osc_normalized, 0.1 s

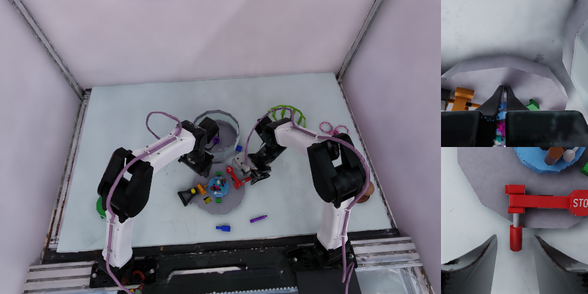R 277 -109 34, -32 61 -72, 88 47 1, 36. L 306 48 34, 5 6 -100, 75 -66 0, 0. Camera -91 5 923, 49 -2 -87, -7 -100 -1

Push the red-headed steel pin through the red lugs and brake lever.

[0.000, 0.000, 0.000, 0.000, 0.000, 0.000, 1.00, -0.002, 0.000, -0.001, 0.000, 0.000, 0.000, 1.00]
